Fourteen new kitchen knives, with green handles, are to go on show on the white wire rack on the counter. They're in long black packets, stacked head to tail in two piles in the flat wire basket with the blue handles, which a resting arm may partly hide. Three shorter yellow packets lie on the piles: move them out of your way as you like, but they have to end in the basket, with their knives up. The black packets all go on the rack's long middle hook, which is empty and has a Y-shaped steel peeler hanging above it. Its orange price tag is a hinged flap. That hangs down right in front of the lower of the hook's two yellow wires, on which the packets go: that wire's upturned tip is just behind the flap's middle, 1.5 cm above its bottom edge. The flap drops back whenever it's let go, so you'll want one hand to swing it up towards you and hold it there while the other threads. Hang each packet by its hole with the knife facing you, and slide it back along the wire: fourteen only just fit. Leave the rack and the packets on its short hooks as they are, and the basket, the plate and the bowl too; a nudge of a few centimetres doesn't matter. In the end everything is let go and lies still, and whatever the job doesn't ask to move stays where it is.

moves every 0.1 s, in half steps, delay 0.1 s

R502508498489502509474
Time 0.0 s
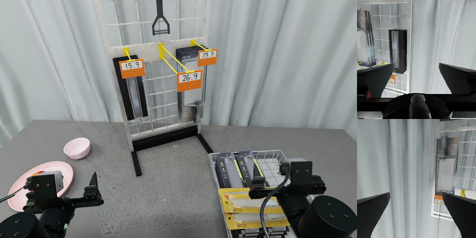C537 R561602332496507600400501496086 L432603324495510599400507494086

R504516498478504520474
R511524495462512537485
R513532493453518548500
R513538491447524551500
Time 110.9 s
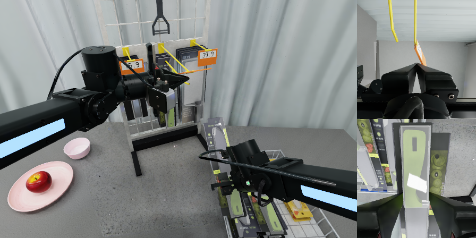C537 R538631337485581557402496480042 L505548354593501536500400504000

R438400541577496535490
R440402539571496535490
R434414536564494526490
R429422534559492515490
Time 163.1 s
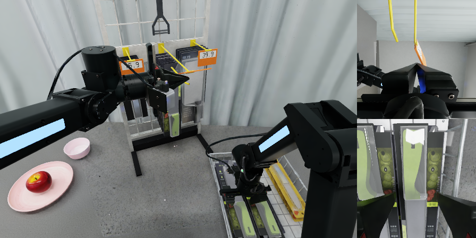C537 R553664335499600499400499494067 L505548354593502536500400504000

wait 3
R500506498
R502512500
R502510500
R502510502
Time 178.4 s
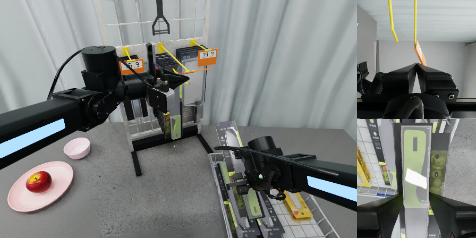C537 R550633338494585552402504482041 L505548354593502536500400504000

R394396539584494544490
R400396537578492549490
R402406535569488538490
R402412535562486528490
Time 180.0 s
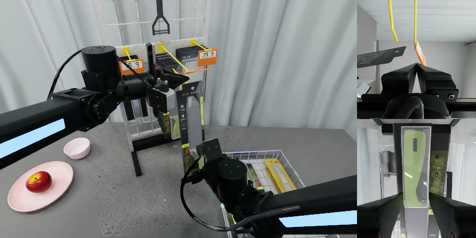C537 R512610348464522590407501463041 L505548354593502536500400504000

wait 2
R495498508
R493496515
R490498519
R488500519
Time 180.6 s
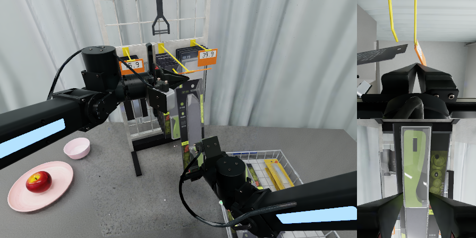C537 R512609350465522591407501464041 L505548354593502536500400504000

R488502517
R488502519
R488506519
R488508519
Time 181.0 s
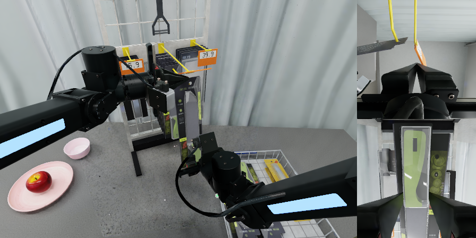C537 R511610354465522591407501464041 L505548354593502536500400504000

R488508517
R488506517
R488506519
R490506519
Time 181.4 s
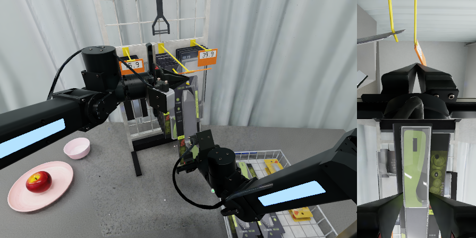C537 R509611358465522591407501464041 L505548354593502536500400504000

R493504511
R496502504
R496502500
R496502500
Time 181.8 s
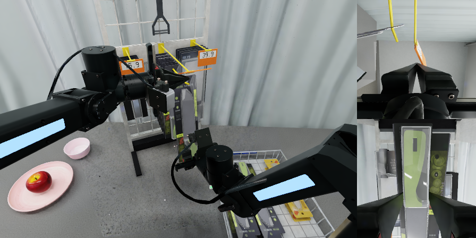C537 R508611360465522591407501464041 L505548354593502536500400504000

R496504500
R496504500
hold
hold
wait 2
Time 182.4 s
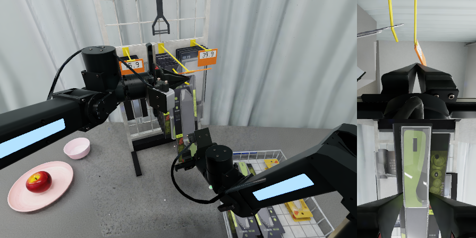C537 R508611360464522591407501463041 L505548354593502536500400504000

R495502516502500500490
R487502531504500502490
R478502560508500503490
R468498581512500503490
R466498591514500505490
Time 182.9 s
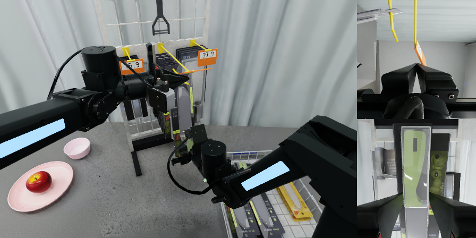C537 R505612368464519591407500463041 L505548354593502536500400504000

R466498591514500505490
R473502574510500503490
R479504554508500503490
R487504527
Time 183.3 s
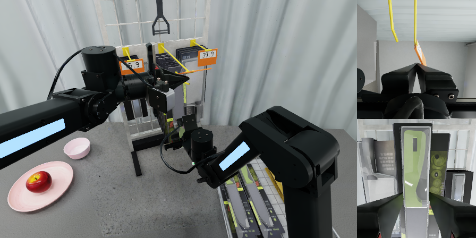C537 R499612384464511593407500464041 L505548354593502536500400504000

R497504510
R500502502
hold
hold
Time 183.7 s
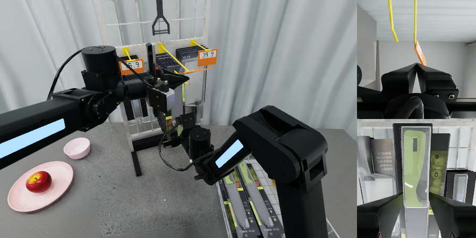C537 R498613387464510593407500464041 L505548354593502536500400504000

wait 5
R500500500500498498527
R500500500500498500527
R502500500500500500523
R502504498498500498506
R502506498
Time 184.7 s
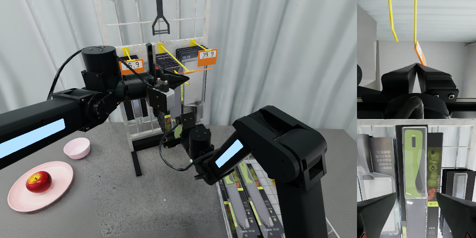C537 R497612387463509593407500463067 L505548354593502536500400504000

R502506498
R502504498
R513500473498502500500
R523498448496502502500
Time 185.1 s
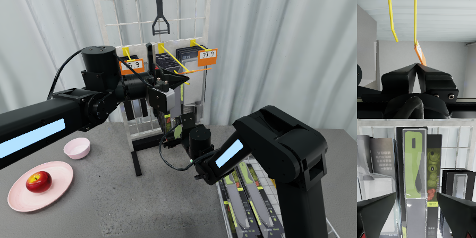C537 R498613386463510592407501463067 L505548354593502536500400504000

R549510446472512526500
R572524456447524549500
R585544476432536564500
R584556484426544567500
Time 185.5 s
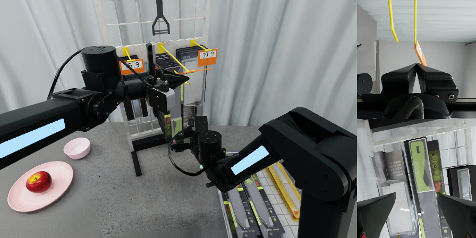C537 R508614378468522592406477473067 L505548354593502536500400504000

R578558487428550568500
R574552487432556568500
R572546486438562567500
R572546486442566565500
